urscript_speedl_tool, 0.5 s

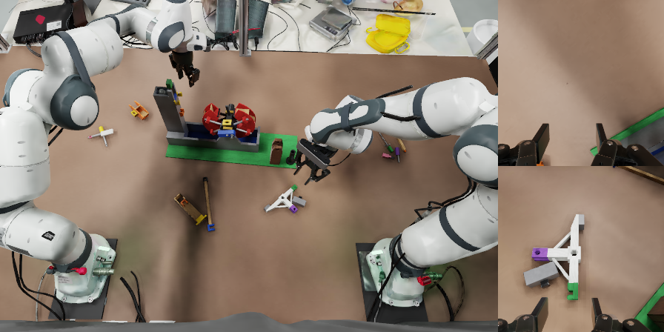R 217 1019 462, -37 87 -33, -68 0 74, 50. L -234 942 853, -7 100 -2, 76 4 -64, 56. Camera 1092, 2 90 45, 100 -2 0

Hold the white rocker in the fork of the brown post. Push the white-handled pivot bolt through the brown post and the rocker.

speedl(in_tool([0.000, 0.000, 0.000, 0.00, 0.00, 0.01]), a=5) # right
rq_move(112) # right
speedl(in_tool([-0.054, -0.050, 0.022, 0.06, -0.04, -0.73]), a=5) # left
rq_move(93) # left
